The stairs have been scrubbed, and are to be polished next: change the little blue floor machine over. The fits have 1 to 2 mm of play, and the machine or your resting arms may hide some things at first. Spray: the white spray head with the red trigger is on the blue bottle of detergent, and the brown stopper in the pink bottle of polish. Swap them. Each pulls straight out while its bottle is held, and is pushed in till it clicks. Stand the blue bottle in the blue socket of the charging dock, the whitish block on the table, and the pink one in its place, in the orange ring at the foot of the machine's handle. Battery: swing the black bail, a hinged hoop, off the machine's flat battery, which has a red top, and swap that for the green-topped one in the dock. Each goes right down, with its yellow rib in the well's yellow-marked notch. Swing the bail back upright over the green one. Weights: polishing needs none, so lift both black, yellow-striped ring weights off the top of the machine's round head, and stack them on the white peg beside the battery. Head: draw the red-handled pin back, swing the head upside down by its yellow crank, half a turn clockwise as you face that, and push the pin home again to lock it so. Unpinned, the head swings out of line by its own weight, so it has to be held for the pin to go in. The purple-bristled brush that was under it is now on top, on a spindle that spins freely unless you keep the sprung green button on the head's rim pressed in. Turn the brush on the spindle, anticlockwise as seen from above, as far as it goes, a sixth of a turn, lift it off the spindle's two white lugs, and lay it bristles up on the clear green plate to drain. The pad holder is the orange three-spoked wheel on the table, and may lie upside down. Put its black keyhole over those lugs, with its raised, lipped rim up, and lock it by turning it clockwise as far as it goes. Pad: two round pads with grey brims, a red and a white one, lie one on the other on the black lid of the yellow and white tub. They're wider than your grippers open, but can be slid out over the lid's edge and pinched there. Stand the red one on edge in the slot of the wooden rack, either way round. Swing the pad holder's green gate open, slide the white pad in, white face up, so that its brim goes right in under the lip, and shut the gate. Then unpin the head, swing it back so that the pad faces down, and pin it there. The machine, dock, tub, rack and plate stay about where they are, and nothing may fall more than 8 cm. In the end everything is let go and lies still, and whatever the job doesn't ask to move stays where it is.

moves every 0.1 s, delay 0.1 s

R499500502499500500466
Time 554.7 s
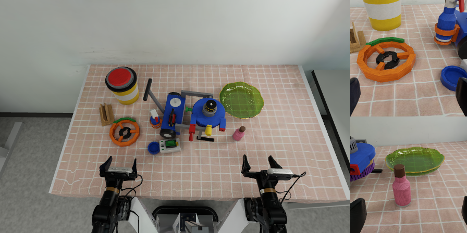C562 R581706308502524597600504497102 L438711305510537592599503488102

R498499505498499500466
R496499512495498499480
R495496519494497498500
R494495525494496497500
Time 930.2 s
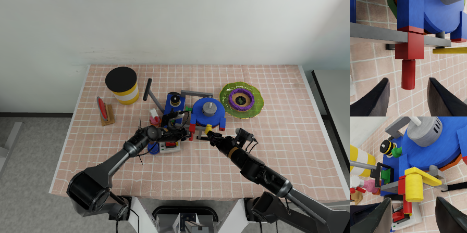C562 R532689325462559571576563488045 L507704329566571523575435487039

R499502498 L499500496
R500502499 L499500498
hold
hold
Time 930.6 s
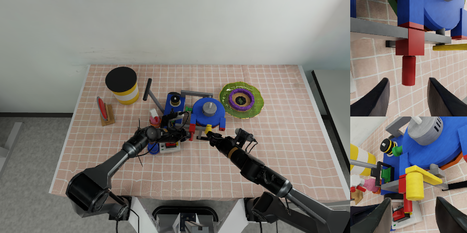C562 R532689324462560570576563488045 L507704328566572522575435487039

hold
hold
hold
hold
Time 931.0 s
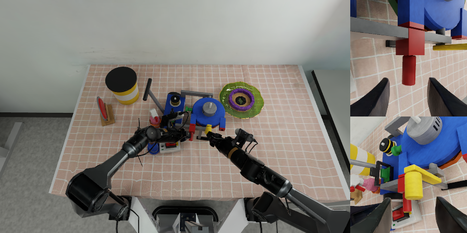C562 R532690324462560570576563488045 L507704328566572522575435487039

hold
hold
hold
hold
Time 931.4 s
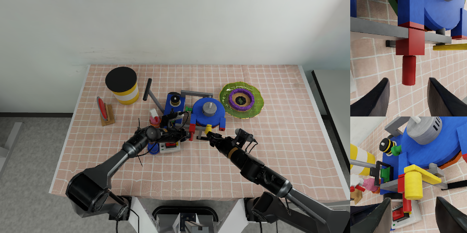C562 R532690324462560570576563488045 L507704328566572522575435487039

hold
hold
hold
hold
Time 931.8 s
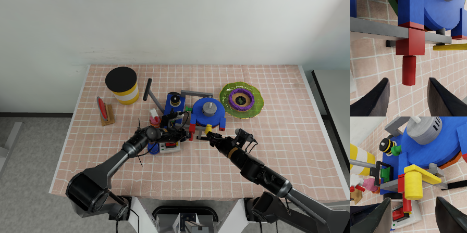C562 R532690324462560570576563488045 L507704328566572522575435487039

done
